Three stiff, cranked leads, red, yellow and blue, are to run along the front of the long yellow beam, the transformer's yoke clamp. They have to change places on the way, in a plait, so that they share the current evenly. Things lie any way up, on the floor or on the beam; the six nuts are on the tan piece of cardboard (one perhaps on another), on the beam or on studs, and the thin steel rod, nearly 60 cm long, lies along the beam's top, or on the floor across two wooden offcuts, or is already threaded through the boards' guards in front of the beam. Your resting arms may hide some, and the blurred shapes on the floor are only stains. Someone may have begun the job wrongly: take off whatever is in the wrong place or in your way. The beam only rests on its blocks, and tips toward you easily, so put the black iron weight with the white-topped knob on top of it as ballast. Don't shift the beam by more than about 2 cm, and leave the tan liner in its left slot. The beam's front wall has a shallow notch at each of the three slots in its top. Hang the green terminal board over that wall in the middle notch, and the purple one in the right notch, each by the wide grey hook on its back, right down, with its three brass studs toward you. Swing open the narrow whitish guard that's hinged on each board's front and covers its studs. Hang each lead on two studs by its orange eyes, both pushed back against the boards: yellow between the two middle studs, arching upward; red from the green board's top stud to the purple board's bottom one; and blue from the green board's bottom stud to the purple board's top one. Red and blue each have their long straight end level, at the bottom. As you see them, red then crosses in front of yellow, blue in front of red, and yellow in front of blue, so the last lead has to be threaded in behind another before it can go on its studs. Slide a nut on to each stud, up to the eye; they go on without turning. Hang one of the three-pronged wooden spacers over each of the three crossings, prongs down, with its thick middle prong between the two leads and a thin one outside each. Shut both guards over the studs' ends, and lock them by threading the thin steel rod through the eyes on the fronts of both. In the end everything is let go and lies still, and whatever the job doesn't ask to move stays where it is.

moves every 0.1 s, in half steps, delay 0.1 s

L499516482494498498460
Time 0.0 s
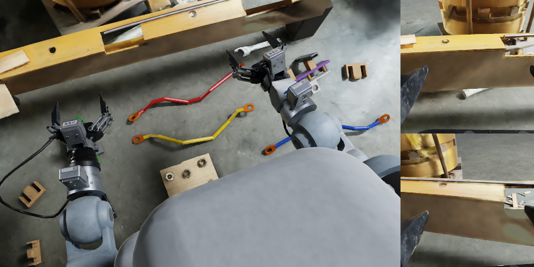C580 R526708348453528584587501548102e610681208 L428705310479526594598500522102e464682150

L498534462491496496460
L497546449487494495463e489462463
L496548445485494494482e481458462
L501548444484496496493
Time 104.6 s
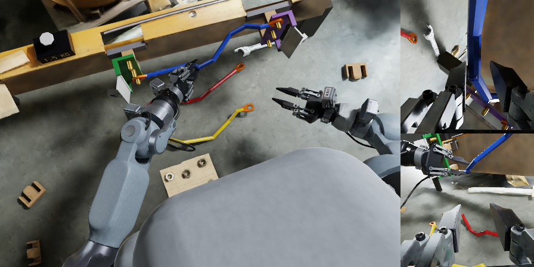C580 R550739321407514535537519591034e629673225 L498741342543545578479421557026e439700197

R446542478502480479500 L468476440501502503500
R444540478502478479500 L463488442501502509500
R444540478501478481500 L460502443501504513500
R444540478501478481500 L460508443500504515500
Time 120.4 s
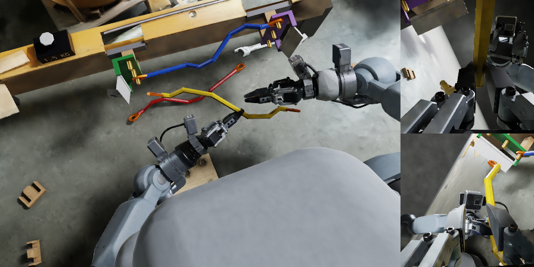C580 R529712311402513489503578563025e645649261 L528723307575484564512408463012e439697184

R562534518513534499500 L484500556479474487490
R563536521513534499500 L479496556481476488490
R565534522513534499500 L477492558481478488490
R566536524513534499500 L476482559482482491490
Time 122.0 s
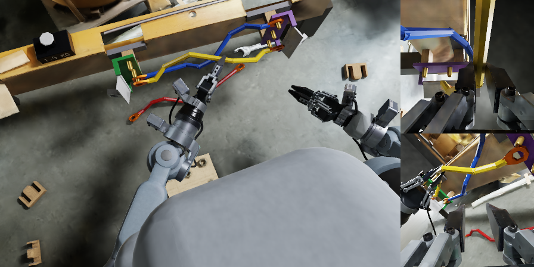C580 R561729322414507551544560567025e643653232 L515716339547499588501400498012e451701188

R516504509504508500500 L500492511498498499490
R510502506 L500496506
R505500504 L499496502e491500505
R505498504 Le490498504
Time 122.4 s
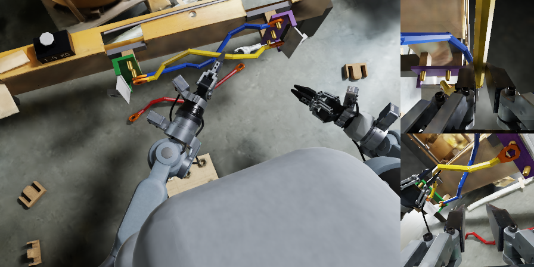C580 R562730323416506554547559566025e642654230 L515715341546500589500400499012e450702190

R503498503
R503498503
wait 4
L491500507497500497490
L483500515495500496490
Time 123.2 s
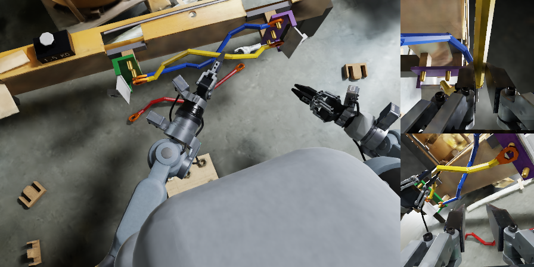C580 R563730324416506554547558566025e642654230 L515715341546500589500400500012e449701191

L481500520
L487500521
L492504520e481500525
L492504520e479500526
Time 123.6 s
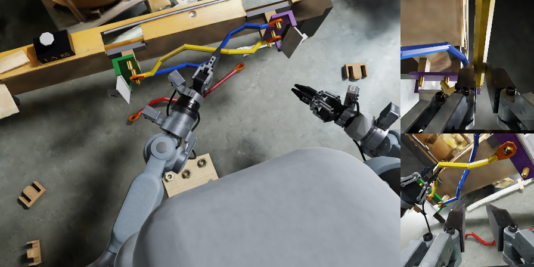C580 R563730324416506554547558566025e642654230 L513715344546500589499400501012e448702193

L493502517
L494500515
L496500516
L496500516
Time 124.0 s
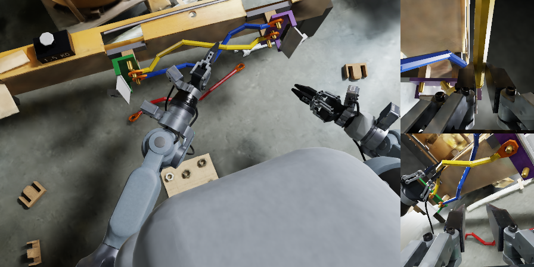C580 R563730324416506554547558566025e642654230 L512715347546501589499400501012e445702197

L494500515e484498519
L496500511e483498515
L498500506
hold
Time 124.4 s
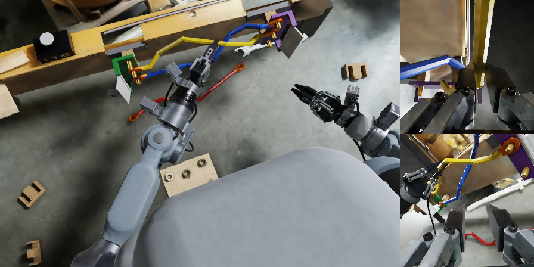C580 R563730324416506554547558566025e642654230 L511715349546501589499400501012e443702199

L497500503
L497500503
L497500503
L497500503
L497500503
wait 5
L497500503500498500523
L497500503500498500523
L500500500500500500520
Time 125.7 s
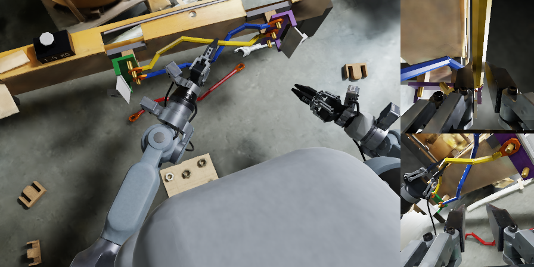C580 R563730324416506554547558566025e642654230 L511715350545500589499400501021e443702199

L501504496500500500506
L501502496
L501504498
hold
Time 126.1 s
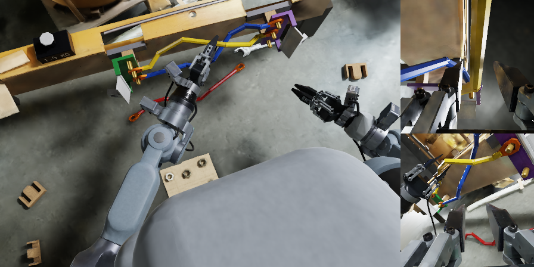C580 R563730324416506554547558566025e642654230 L511715350545500589499400501033e443702199

hold
hold
hold
L492502477500502500500
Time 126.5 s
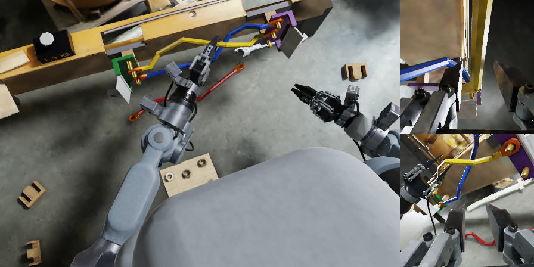C580 R563730324416506554547558566025e642654230 L511715350545500589499400501033e443702198

L482500454
L472504441498502499500
L469504442
L467526459494498504500
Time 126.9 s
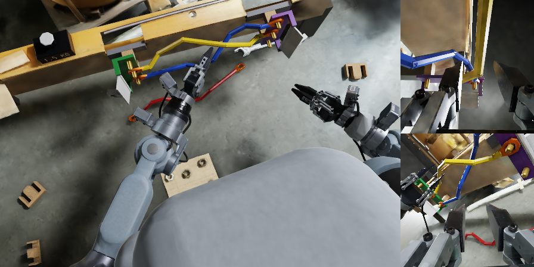C580 R563730324416506554547558566025e642654230 L507716341546501589499400502033e439699192

L468546472488498508500
L469554481487496510500
L467556485488496508500
L470560484488496508500
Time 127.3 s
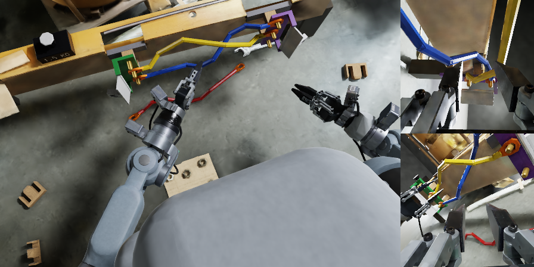C580 R563730324416506554547558566025e642654230 L500725336544510589504401509033e436696186

L467564485485496509500
L467564485485496509500e504496484
L465562484487496510500e506498485
L468564483485496509500
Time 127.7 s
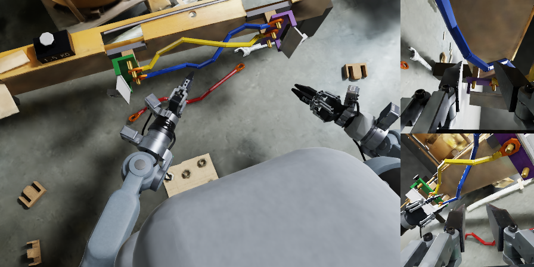C580 R563730324416506554547558566025e642654230 L494738333540521589510402519033e435695184

L468562483485496509500
L465560484487496510500
L465562484487496510500
L467564485487496510500
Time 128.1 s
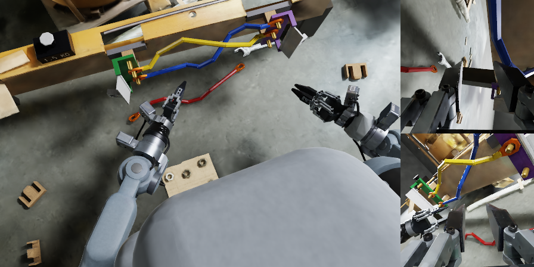C580 R563730324416506554547558566025e642654230 L488750329536532587516405528033e435695183

L467564485485496509500
L465564484485496509500
L465560486487496510500
L465560486487496510500e509504499
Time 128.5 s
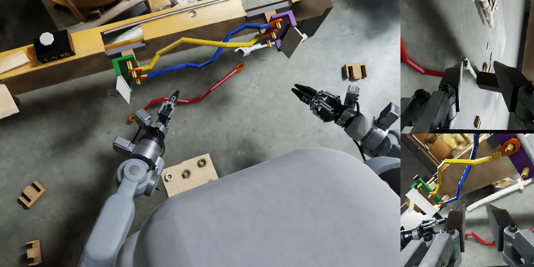C580 R563730324416506554547558566025e642654230 L482763326532543585521410538033e434695183

L465562486487496510500e513506501
L469558485488496508500
L476550486489498506500
L480536492491498505500
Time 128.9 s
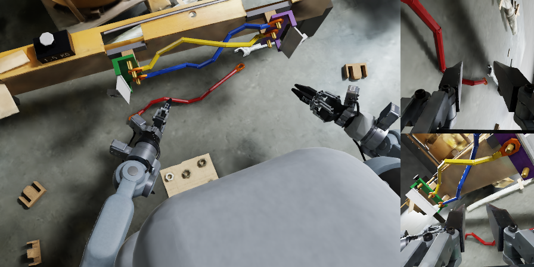C580 R563730324416506554547558566025e642654230 L476775323526552581526415546033e436695183

L488518497
L492516499497500503500
L490518498497500503500
L490518498497498503500
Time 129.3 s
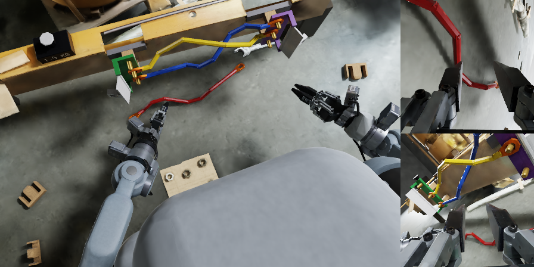C580 R563730324416506554547558566025e642654230 L473780322524556579528418550033e436696184

L494516498497498503500
L496512499
L496512499497500503500
L494512498
